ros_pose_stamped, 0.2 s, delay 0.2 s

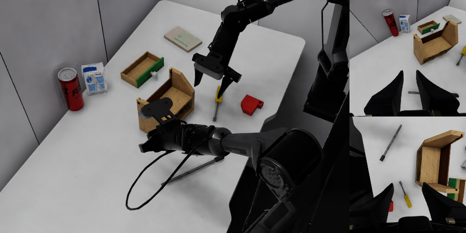R 289 -52 147, 11 35 -93, 99 -9 9, 64. L 336 169 156, 64 -32 -70, -52 -85 -9, 29. Camera -14 731 1023, 30 -57 -77, -89 -46 0
right_pose: {position: {x: 0.2889, y: -0.0520, z: 0.1471}, orientation: {x: -0.718, y: -0.670, z: -0.163, w: 0.092}}
right_gripper: {position: 0.0641}
left_pose: {position: {x: 0.3356, y: 0.1689, z: 0.1562}, orientation: {x: 0.882, y: -0.266, z: 0.383, w: 0.065}}
left_gripper: {position: 0.0294}

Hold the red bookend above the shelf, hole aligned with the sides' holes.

right_pose: {position: {x: 0.2460, y: -0.0979, z: 0.1161}, orientation: {x: -0.725, y: -0.679, z: -0.110, w: 0.027}}
right_gripper: {position: 0.0654}
left_pose: {position: {x: 0.3333, y: 0.1883, z: 0.1725}, orientation: {x: 0.848, y: -0.378, z: 0.356, w: 0.110}}
left_gripper: {position: 0.0304}
